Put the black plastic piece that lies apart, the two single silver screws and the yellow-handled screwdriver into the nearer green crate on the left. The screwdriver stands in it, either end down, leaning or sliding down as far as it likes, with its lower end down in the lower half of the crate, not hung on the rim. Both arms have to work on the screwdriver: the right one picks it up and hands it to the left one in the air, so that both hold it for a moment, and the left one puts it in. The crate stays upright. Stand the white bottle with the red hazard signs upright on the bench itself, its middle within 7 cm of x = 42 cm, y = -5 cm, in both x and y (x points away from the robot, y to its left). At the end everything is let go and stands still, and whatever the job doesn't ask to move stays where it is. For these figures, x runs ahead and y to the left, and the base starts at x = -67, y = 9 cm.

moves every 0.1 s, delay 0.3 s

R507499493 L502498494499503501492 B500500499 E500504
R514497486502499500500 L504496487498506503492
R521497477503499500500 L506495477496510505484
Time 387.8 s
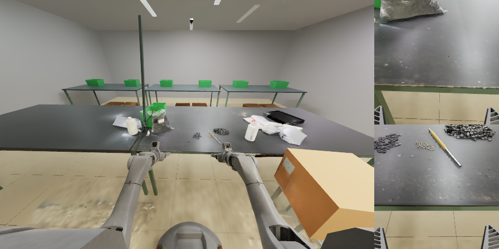C530 R567664410503566575600498497119e554605263 L450662413501563577600499499119e438605264 E500530

R524497473503499500500 L506495470495512507484
R525497472503499500500 L504493466494514508484
R525497472503499500500 L505493465493515508484
R525497472503499500500 L504492465494515508484
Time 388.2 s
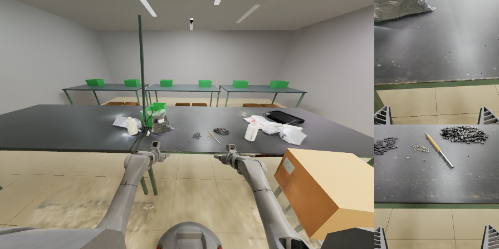C530 R574662404502563577600498498119e558607256 L453659405507566574599504486095e431604262 E500530

R524497472503499500500 L506491465494515508484
R524497472503499500500 L505493468494514508484
R524497471503499500500 L504493472495512507484
R523497471503499500500 L502493480497509505484
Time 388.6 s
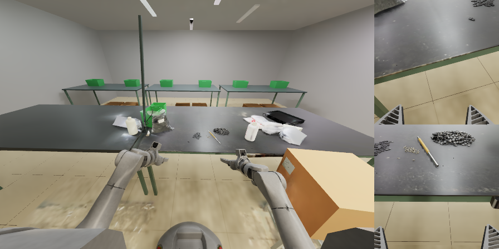C530 R584659394501559580600499499119e563608244 L457655392515574566593512465070e419599261 E500530

R523497472503499500500 L501495485498506503484
R523497472503499500500 L502496486498506503484
R523496472503499500500 L504496484497507503485
R523496472503498500500 L505495477495510505491
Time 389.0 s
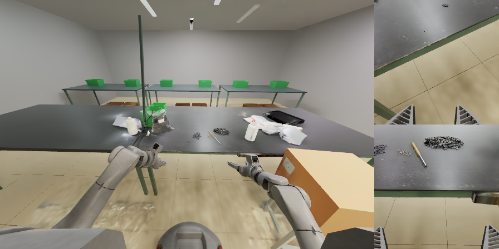C530 R594657383501555583600499500119e568607233 L458653383518578560586517453041e409593262 E500530

R523496472503498500500 L504493472494511508500e449438525
R523497472503499500500 L497489473495512511500e454431530
R523498472503499500500 L497485468495515512500e461429530
R523498472503499500500 L495482466495517512500e468430527
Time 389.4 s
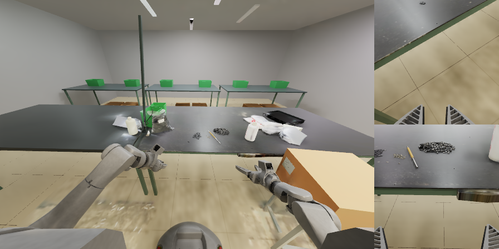C530 R604654373499551586600499502119e571605222 L464652375524581553579516440026e399582265 E500530

R523498471503499500500 L493480475497515511500
R523498471503499501500 L500481478497514509500
R523498472503499501500 L503483475497515509500e493451523
R523498472503499500500 L501480480498514508500
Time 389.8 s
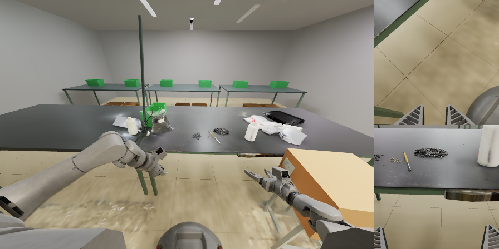C530 R613652363498547588600499503119e573602214 L466648359524589540562518423026e388561275 E500530

R524497472503499500500 L502477484499513507500
R524497472503499501500 L505481481498513507500e502458523
R524497472503500501500 L504480485498513507500
R524497473503500500500 L505476491500513506500
